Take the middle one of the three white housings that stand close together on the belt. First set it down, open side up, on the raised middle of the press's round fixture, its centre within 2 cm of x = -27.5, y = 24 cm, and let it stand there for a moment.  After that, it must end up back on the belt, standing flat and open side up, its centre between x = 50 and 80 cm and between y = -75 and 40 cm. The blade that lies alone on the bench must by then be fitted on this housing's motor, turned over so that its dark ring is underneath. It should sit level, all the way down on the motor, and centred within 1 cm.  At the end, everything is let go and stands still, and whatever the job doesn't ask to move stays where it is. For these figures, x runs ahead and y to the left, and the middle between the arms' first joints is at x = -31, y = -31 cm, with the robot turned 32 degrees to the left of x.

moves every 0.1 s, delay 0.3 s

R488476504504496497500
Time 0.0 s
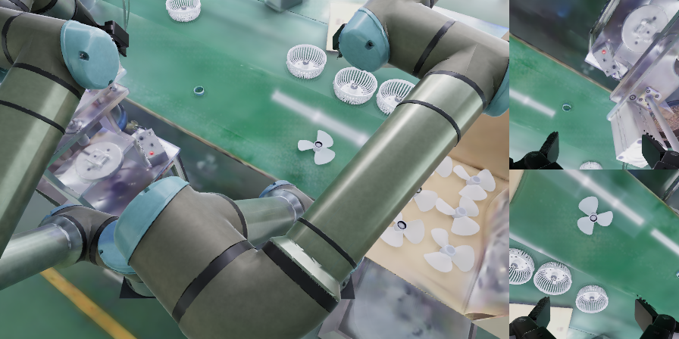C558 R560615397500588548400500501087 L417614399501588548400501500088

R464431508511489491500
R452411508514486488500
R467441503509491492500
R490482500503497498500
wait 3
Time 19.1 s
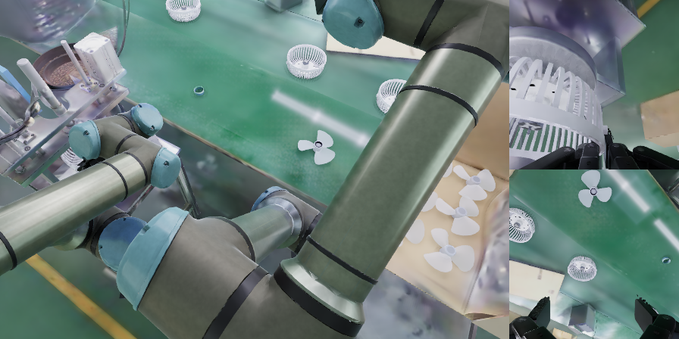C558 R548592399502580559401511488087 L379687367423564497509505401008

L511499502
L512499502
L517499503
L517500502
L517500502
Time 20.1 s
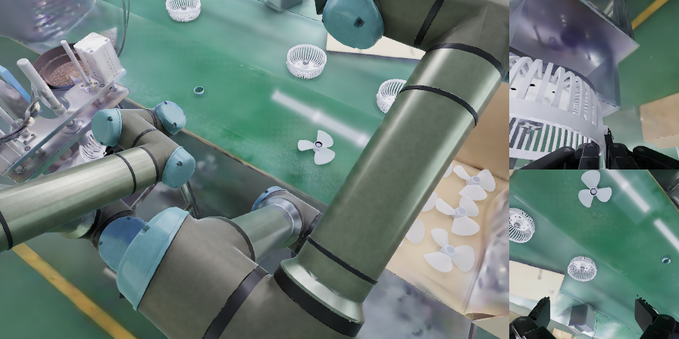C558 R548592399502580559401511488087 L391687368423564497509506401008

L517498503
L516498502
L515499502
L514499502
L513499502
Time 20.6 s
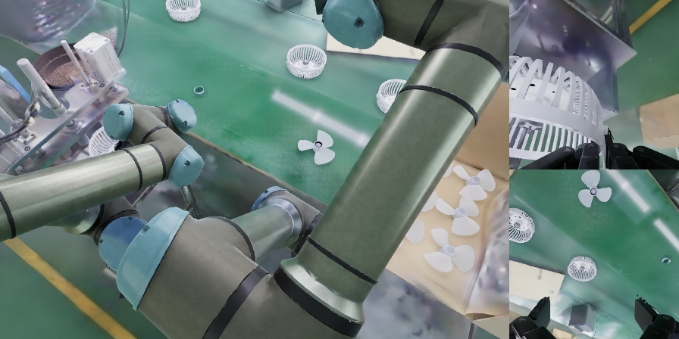C558 R548592399502580559401511488087 L398687369423564497509506401008

L512498502
L510498501
L509493501
L508488501
L507484502
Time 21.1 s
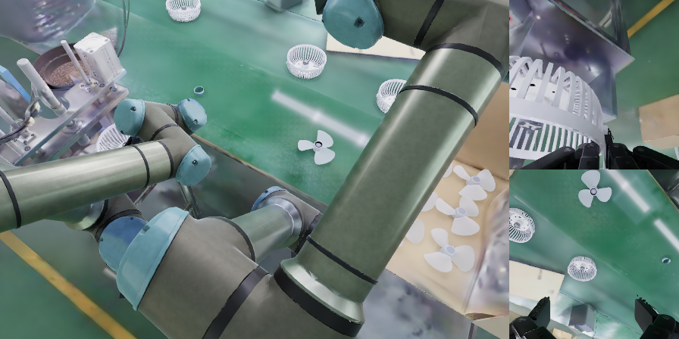C558 R548592399502580559401511488087 L404686369423564497509506401008

L507484502
L506485501
L505491501
L502496500
hold
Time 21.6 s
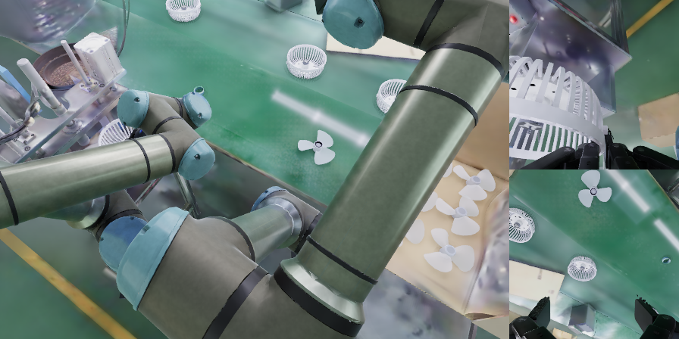C558 R548592399502580559401511488087 L407680370423564496509505401008

hold
L503499503
L511498511499502498493
L522497522499506496493
L534496533498510494493
L546495543498513494493
L559494554497515493493
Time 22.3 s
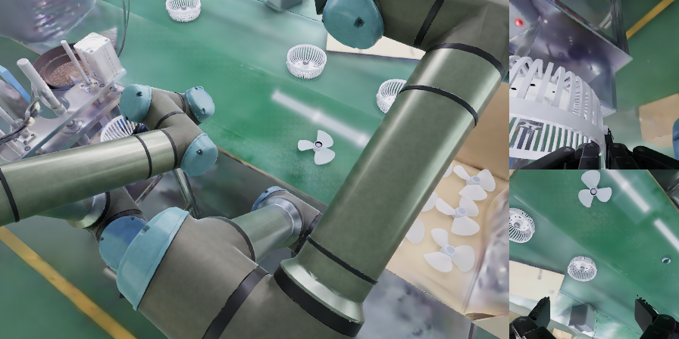C558 R548592399502580559401511488087 L410679372424565497508505400008

L570494562497518492493
L580494569497521492493
L588496574498523492493
L596497579499525493493
L602499581499526493493
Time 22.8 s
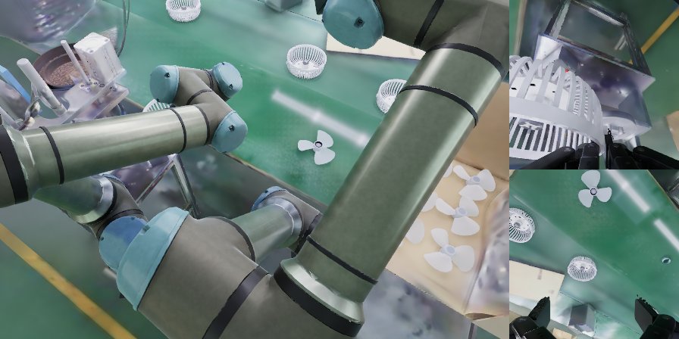C558 R548592399502580559401511488087 L438677397434574513482501402008

L607501581500528495493
L610504580501528496493
L611506578503529497493
L611509575504528498493
L608512570505528499493
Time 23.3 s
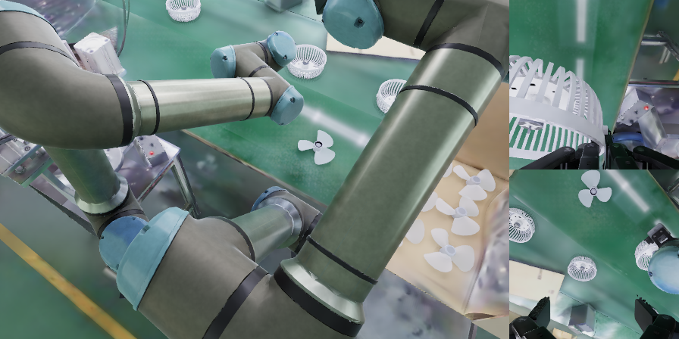C558 R548592399502580559401511488087 L485676432452580536444503418008

L604515564506526501493
L598516557507525502493
L591518551508523503493
L583519544509521503493
L573520537509519504493
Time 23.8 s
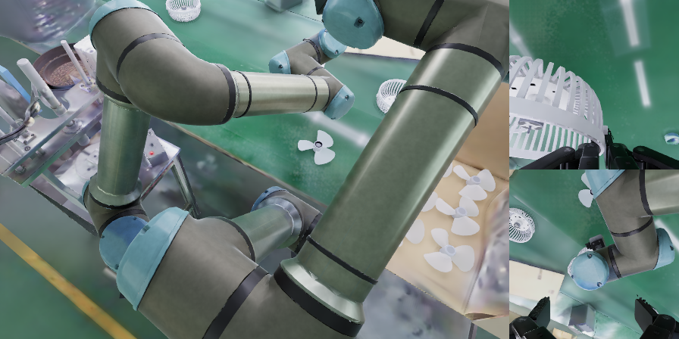C558 R548592399502580559401511488087 L530681460472578556417509446008

L564519530508517504493
L554519525507514504493
L544516519506511503493
L534515514506509503493
L524511510505507503493
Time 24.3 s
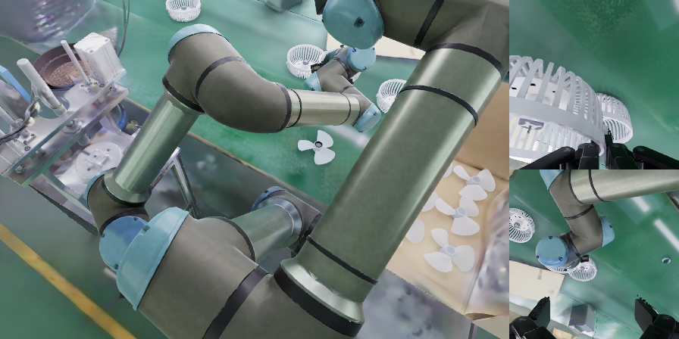C558 R548592399502580559401511488087 L567690479490568573403509478008

L515507506503504502493
L507503503
L502501501
hold
hold
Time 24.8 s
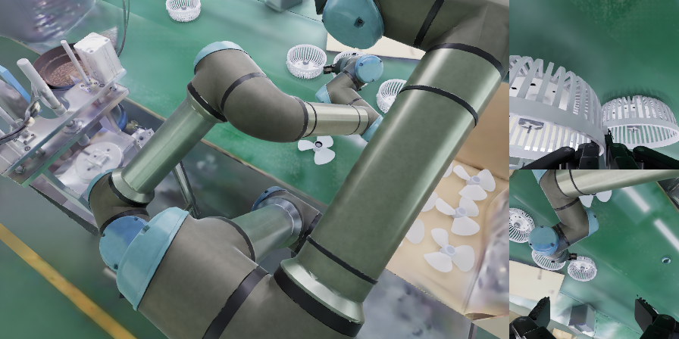C558 R548592399502580559401511488087 L577695483495563578401507487008

hold
L500505500
L499510500499500500493
L499515500
L499516500
L498517500499500500493
L498516500
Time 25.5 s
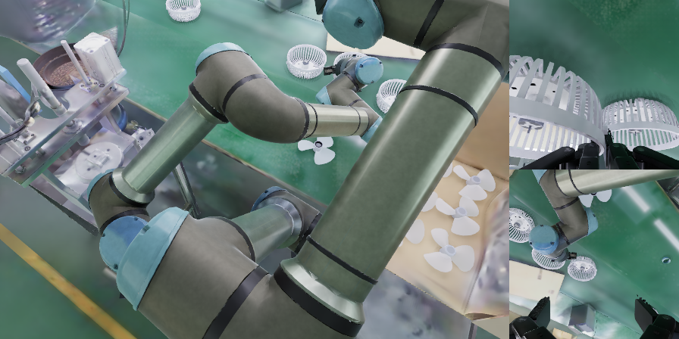C558 R548592399502580559401511488087 L578697483495563577401507488008

L498514500
L499513501
L499510501
L498508501
L499505501
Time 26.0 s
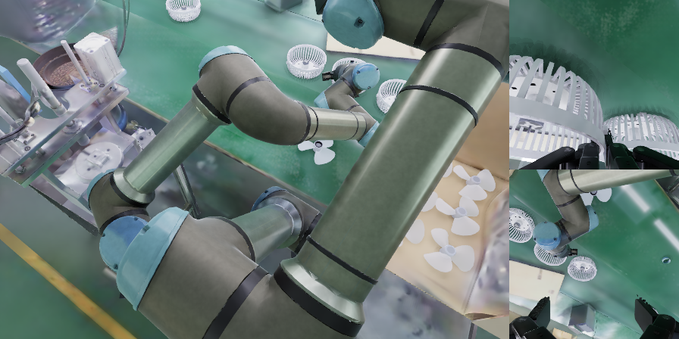C558 R548592399502580559401511488087 L578703483495564577401507488008

L499505500
L499505500
hold
L499501500500500500526
L499500500500500500526
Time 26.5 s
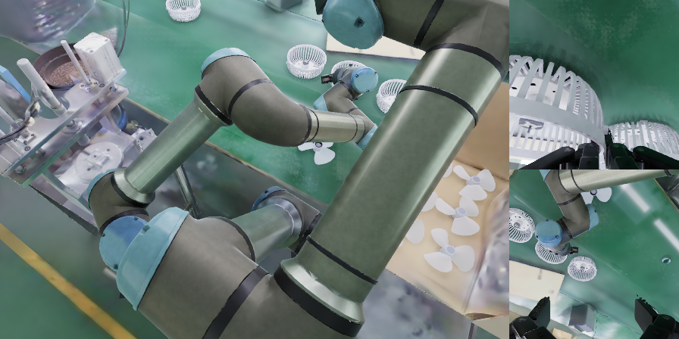C558 R548592399502580559401511488087 L578706483495564577401507488008

L499500500500500500526
L499500500499500500516
L499494500499500500518
L499487500500500500515
L500481501501500500514
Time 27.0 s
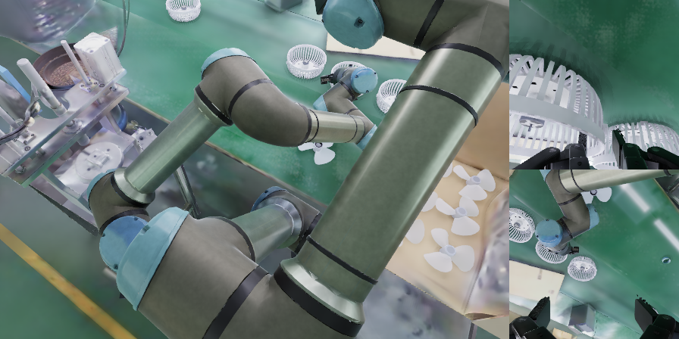C558 R548592399502580559401511488087 L578707483495564577401507488032

L500482501
L501483500
L501480500
L501480500
L501481500
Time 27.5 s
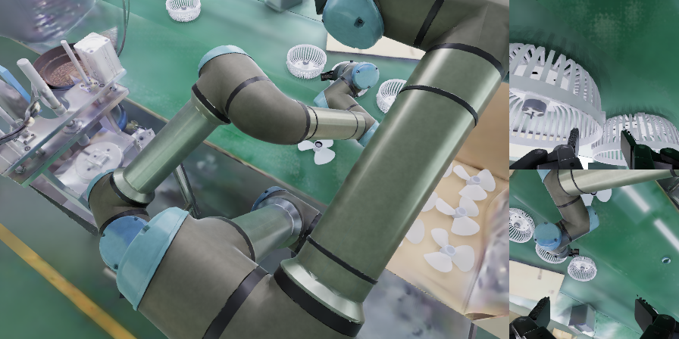C558 R548592399502580559401511488087 L577701483495564576401506488048

L501487500
L501493500
L501497500
L501497500
L501497500
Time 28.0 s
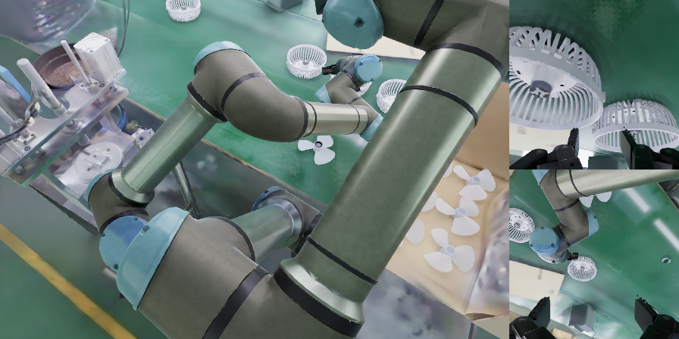C558 R548592399502580559401511488087 L577696483495564577401506488048

L501497500
L501497500
L501498500
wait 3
L501500498499499499500
L501502492497498496500
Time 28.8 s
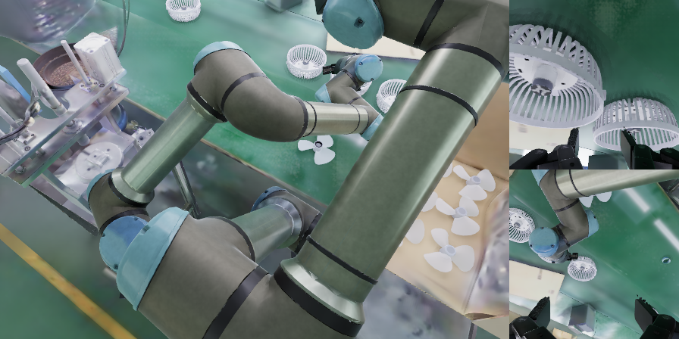C558 R548592399502580559401511488087 L577695483495564577401507488048

L502504483493497493500
L501508472490495490500
L499510462486493488500
L497512453484490486500
L494512445481487485500
L490512437479484485500
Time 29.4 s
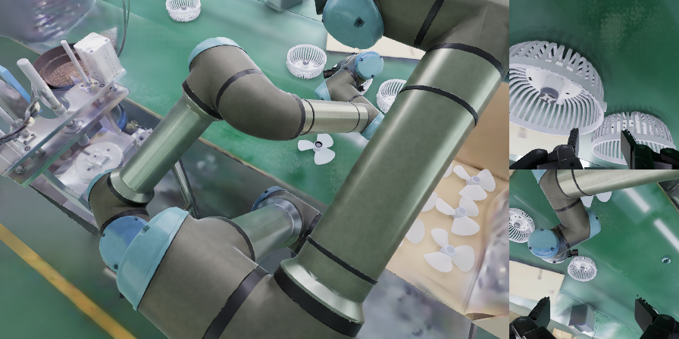C558 R548592399502580559401511488087 L578697475498572569403516480048

L486510430477481486500
L482509426476479488500
L479507424477478490500
L475505424477477492500
L474502426478477495500
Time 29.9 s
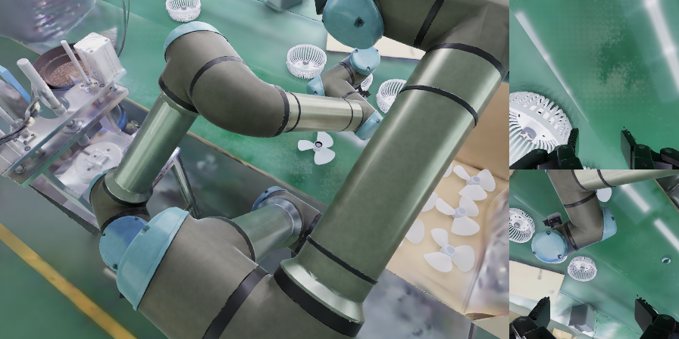C558 R548592399502580559401511488087 L574701450502589545415525453048

L474500432480478497500
L476500439483480499500
L478499449486483500500
L483499461489487500500
L489499476493492500500
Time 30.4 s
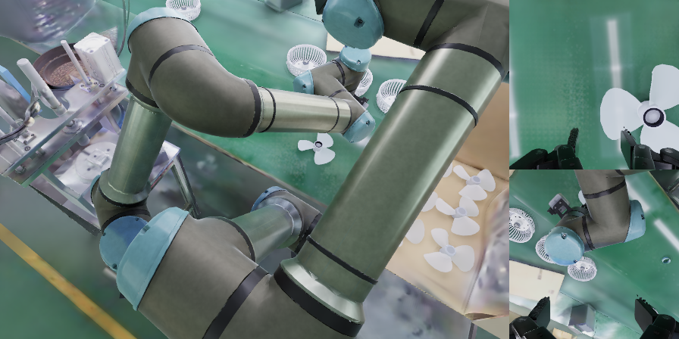C558 R548592399502580559401511488087 L563702417501599513440511421048

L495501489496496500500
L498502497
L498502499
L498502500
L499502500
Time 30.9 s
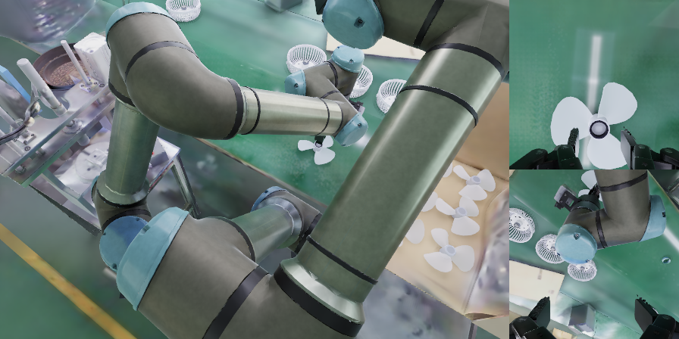C558 R548592399502580559401511488087 L557701404500600500453500412048

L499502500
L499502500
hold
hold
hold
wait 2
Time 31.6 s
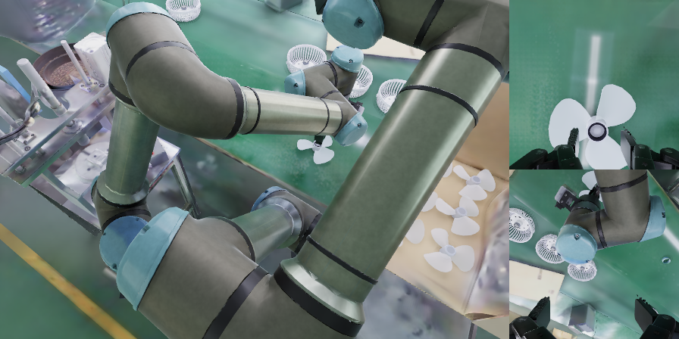C558 R548592399502580559401511488087 L557701404500600500453500412048

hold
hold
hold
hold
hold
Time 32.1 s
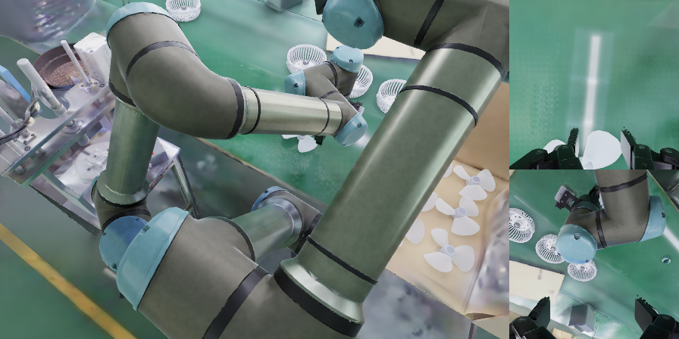C558 R548592399502580559401511488087 L557701404500600500453500412048

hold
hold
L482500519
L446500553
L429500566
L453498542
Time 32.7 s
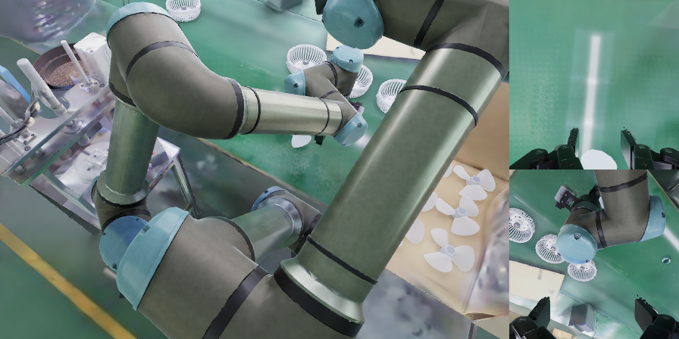C558 R548592399502580559401511488087 L556702405500600499453500412048

L486497512
L501497500
L501497500
L501497500
L501498500
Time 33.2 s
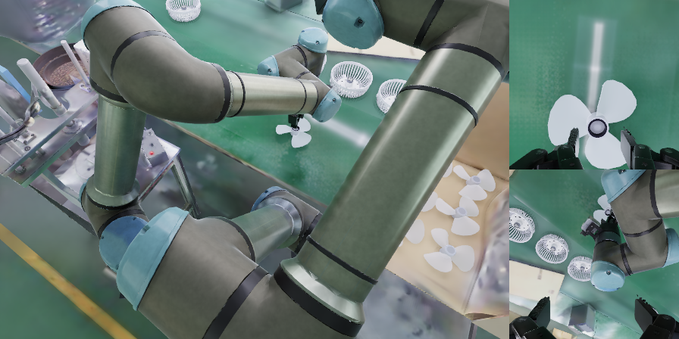C558 R548592399502580559401511488087 L538702422500600499454499411048

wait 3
L502505499
L503511499
L503516499
L501519499500501501500
L500518499
L500518499
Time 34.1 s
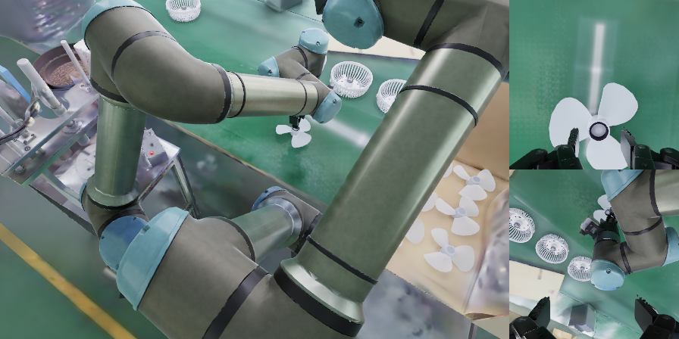C558 R548592399502580559401511488087 L539703422500600500453500412048

L499514500
L499511500
L499509500
L499509500
L499507500
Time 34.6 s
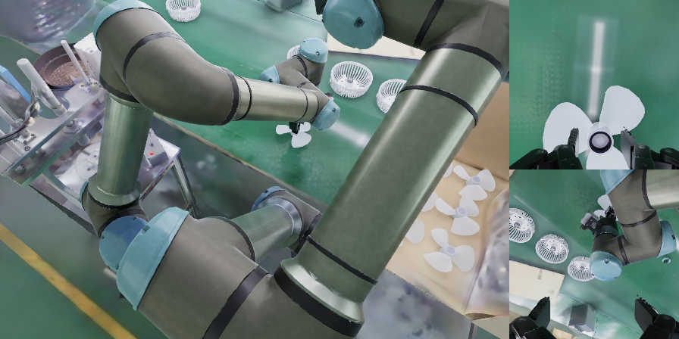C558 R548592399502580559401511488087 L540709421500600500453500412048

L499504500
L498503499500500500460
L498503499500500500460
L499502500500500500460
L500500501500500500468
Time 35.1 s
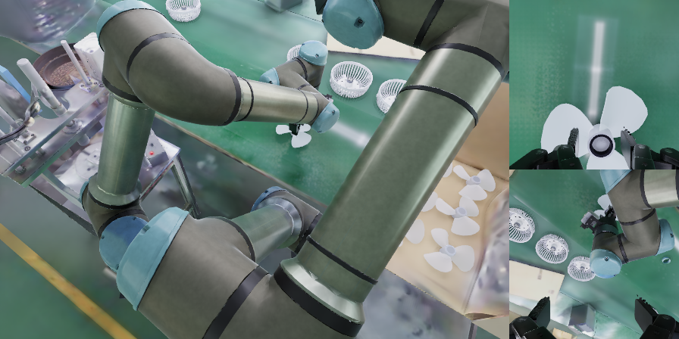C558 R548592399502580559401511488087 L540711421500600500453500412048

L500500501500500500472
L500500500500500500472
L500494500500499500472
L500488500500498500490
L500482500
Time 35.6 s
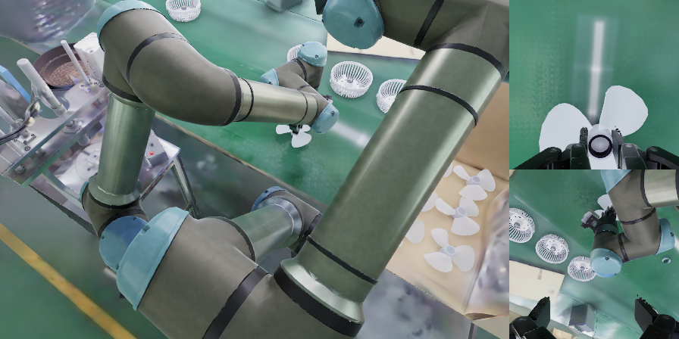C558 R548592399502580559401511488087 L539712421500600500453500412028

L501481501500497500490
L501486501
L501486501
L500485500501498499490
L500481501
L500481500500497499490
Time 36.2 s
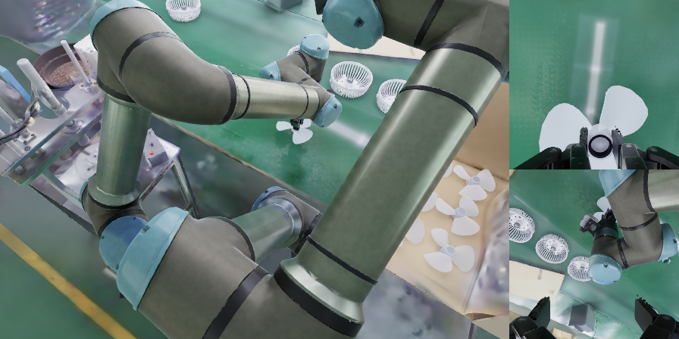C558 R548592399502580559401511488087 L539706421499600499456499410028

L500486500
L501491500
L501497501
L501498500
L501498500
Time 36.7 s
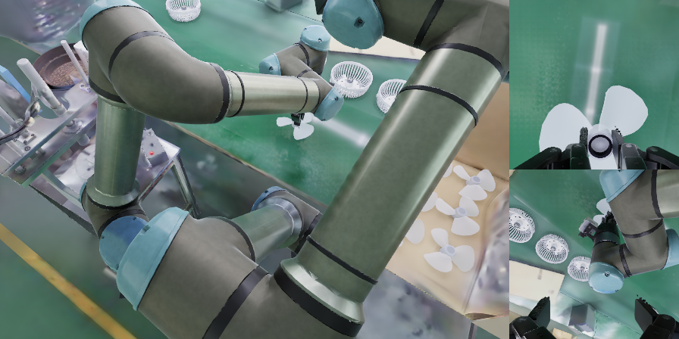C558 R548592399502580559401511488087 L539700421500600499458499409028

L500498500
hold
hold
hold
hold
L499501499
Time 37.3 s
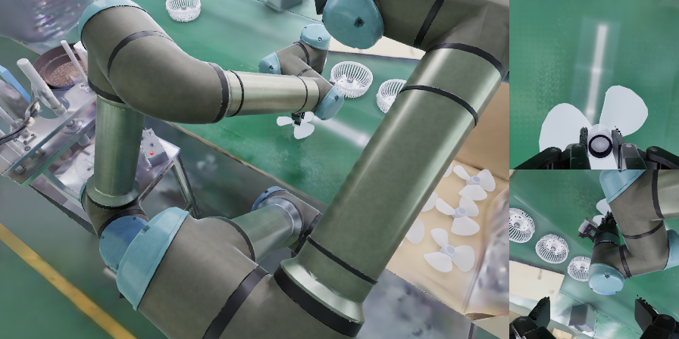C558 R548592399502580559401511488087 L540699421500600499458500409028

L496502495497498500490
L492505488493496499490
L487507481488493499490
L483508475484491498490
L481506470481488497490
L480504465477485496490
L480499461475483496490
L481494460472481496490
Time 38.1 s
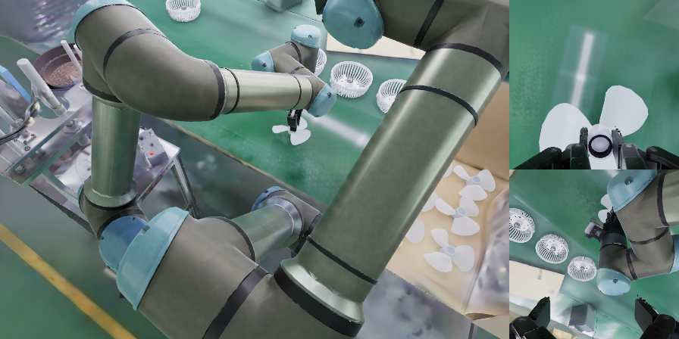C558 R548592399502580559401511488087 L535702414503599484467486407028

L483488459471479496490
L487481462469476495490
L490474466467474495490
L493468474466472494490
L495463482466471494490
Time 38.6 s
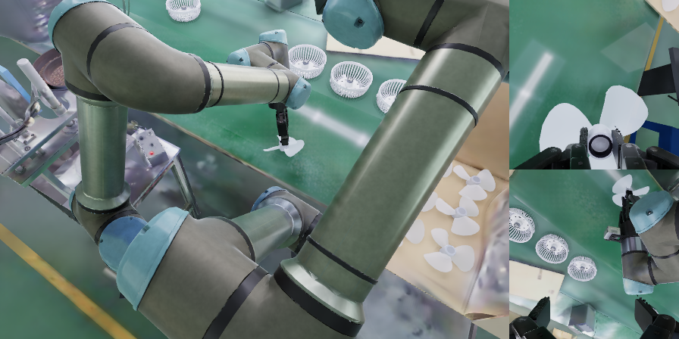C558 R548592399502580559401511488087 L526699397519583448491449415028

L497458491466471494490
L498456502466470494490
L497455513466470493490
L495457522468470493490
L493459531469471493490
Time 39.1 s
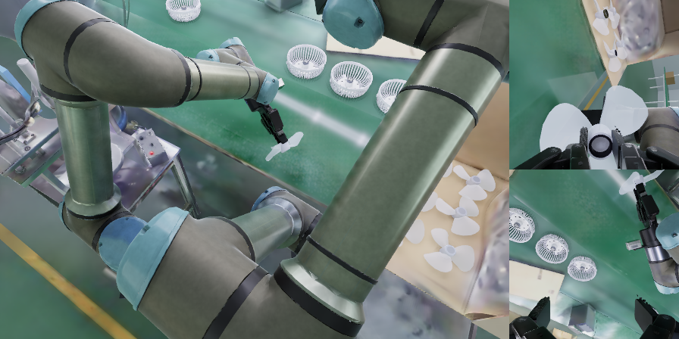C558 R548592399502580559401511488087 L523681388557541429516409461028

L490463537470471493490
L486468542472472493490
L482473543475474493490
L480479543478477494490
L479483540480479494490
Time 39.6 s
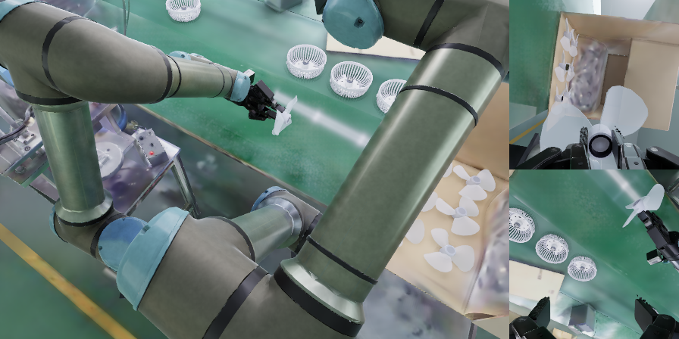C558 R548592399502580559401511488087 L521664400586506450513401511028

L479488536483482495490
L481491530487485495490
L485495522491490497490
L491498513494494498490
L496499505497497499490
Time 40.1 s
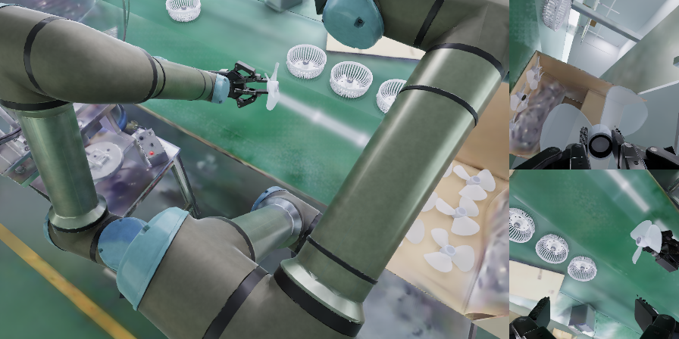C558 R548592399502580559401511488087 L511655420598485486493411545028

hold
hold
hold
hold
R499508503498499502500
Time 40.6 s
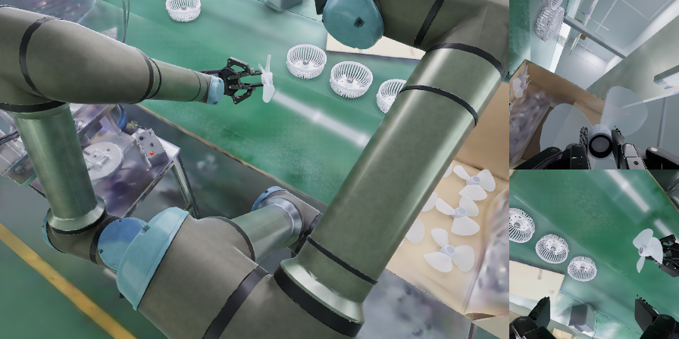C558 R548592399502580559401511488087 L509654423598482492488414549028

R494528511492495508500
R486555520484490519500
R476578525477485529500
R467588524473484539500
R460587520472486545500
R456578517472490551500
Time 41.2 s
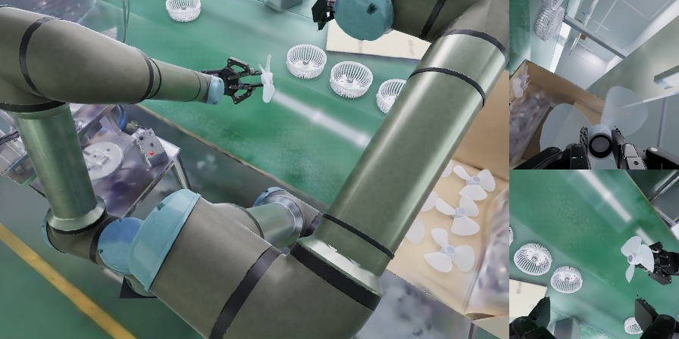C558 R545604404485586549402494480087 L509654423598482492488414549028

R457565516473495552500
R462551518475501550500
R471540521477506544500
R480532521480508537500
R488524519483508527500
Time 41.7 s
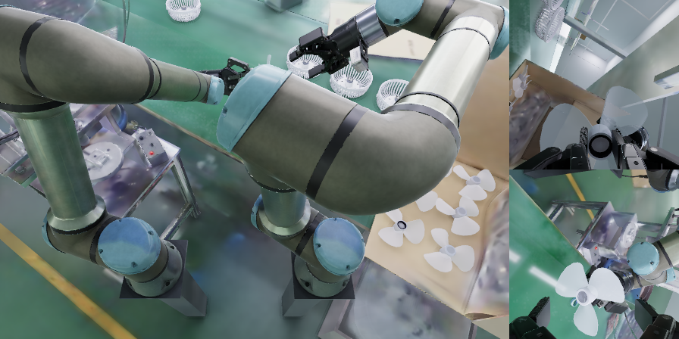C558 R527639413421560508439422483087 L509654423598482492488414549028

R493515512489506517500
R497508506495503507500
R498503501
hold
hold
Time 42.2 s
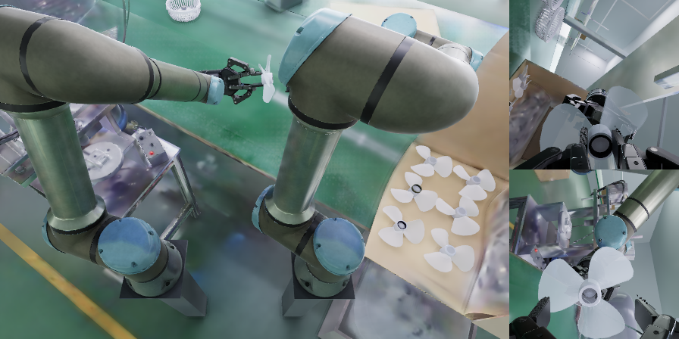C558 R520651421402519508482402511087 L509654423598482492488414549028

hold
R497500500500500500460
R495501500501500501460
R493501500501500501460
R494502499502500501472
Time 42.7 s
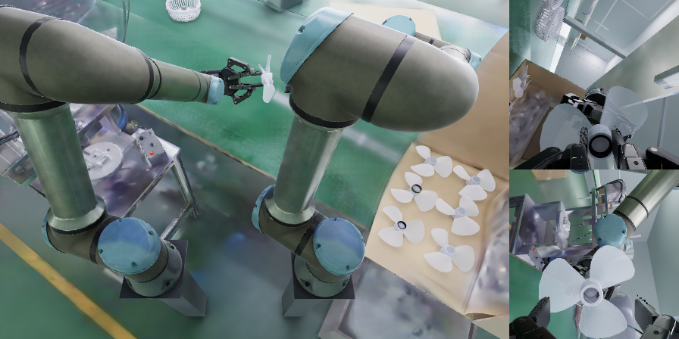C558 R520651421402519507482402511087 L509654423598482492488414549028

R495501500501500500487
R496501500
R495500500
R495501500
R496501500
